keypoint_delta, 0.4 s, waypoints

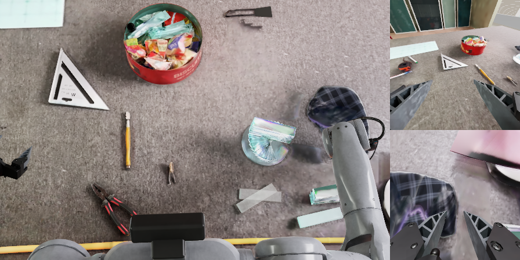R 444 1356 434, 33 94 8, 18 2 -98, 32. L -445 1158 406, 29 58 76, 94 0 -35, 83. Camera 1376, 0 93 36, 100 0 0

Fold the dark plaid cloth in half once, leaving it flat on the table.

R499500500506500469495499533
